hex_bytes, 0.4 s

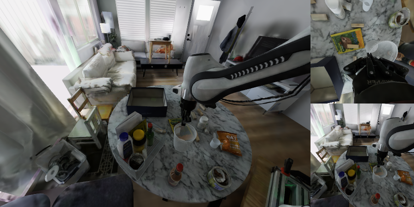R 176 428 367, 4 99 -10, -6 -9 -99, 4. Camera 601, 3 63 78, 100 -5 0

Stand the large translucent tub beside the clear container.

7FF7EE8D980F7F67F5FFF
